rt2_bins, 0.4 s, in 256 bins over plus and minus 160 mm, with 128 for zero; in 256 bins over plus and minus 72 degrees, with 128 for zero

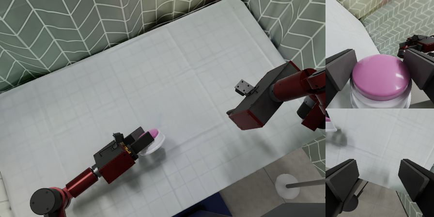R 320 -194 220, 24 9 -97, 34 -94 0, 61. L 390 53 111, 19 -98 -1, -50 -10 86, 70. Camera 210 87 858, 29 -15 -95, -46 -89 0

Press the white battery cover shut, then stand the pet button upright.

0 128 128 128 128 128 128 55 137 146 129 139 90 134 158
